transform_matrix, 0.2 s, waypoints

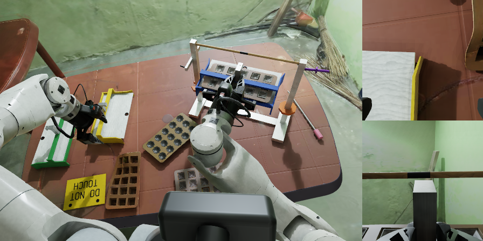R 518 -48 282, 95 -31 -4, -31 -95 -1, 14. L 435 425 118, 7 -23 -97, -100 -6 -6, 82. Camera -4 -11 851, 54 17 -82, 9 -99 -14
right matrix: 0.041 -0.315 0.948 0.518 -0.020 -0.949 -0.314 -0.048 0.999 -0.006 -0.045 0.282; gripper: 0.014
left matrix: 0.045 -0.996 0.072 0.435 -0.972 -0.060 -0.229 0.425 0.232 -0.060 -0.971 0.118; gripper: 0.082

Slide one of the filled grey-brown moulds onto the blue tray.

right matrix: 0.037 -0.329 0.944 0.521 -0.007 -0.944 -0.329 -0.044 0.999 0.006 -0.037 0.289; gripper: 0.000
